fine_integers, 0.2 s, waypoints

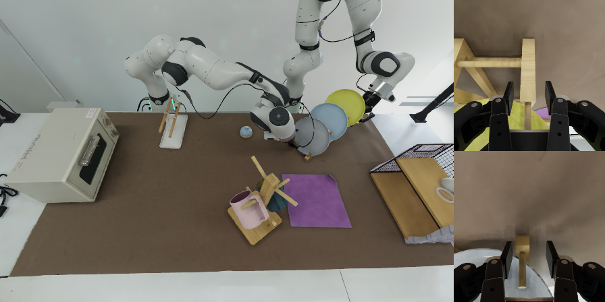R 383 308 28, -33 41 -85, -81 -59 3, 43. L 297 620 84, 34 -47 -82, 81 59 0, 41. Camera 986 -42 792, -59 4 -81, 3 100 3
38291,30810,2841,-25151,12951,7280,4250,29702,61990,8440,11643,22871,-3726,4138

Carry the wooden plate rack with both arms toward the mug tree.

38998,31180,2135,-25211,12889,6752,4162,29850,61601,8261,11694,22875,-3704,4222
